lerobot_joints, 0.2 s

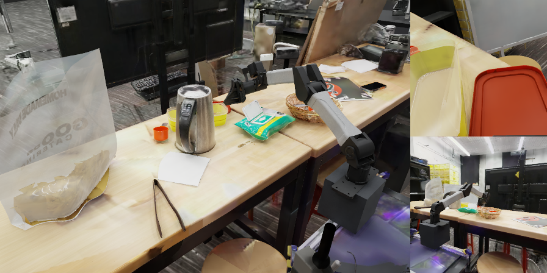R joints -16 157 134 -17 -71 -28, 619 -22 44, 51 83 -22, 82 -55 -18, 0. Camera -287 938 679, 63 -58 -52, -68 -73 0
{"j1.pos": -16.4, "j2.pos": 156.5, "j3.pos": 133.7, "j4.pos": -17.4, "j5.pos": -70.7, "j6.pos": -27.9, "grip.pos": 0}

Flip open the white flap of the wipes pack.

{"j1.pos": -14.7, "j2.pos": 155.0, "j3.pos": 132.8, "j4.pos": -20.5, "j5.pos": -62.9, "j6.pos": -32.4, "grip.pos": 0}
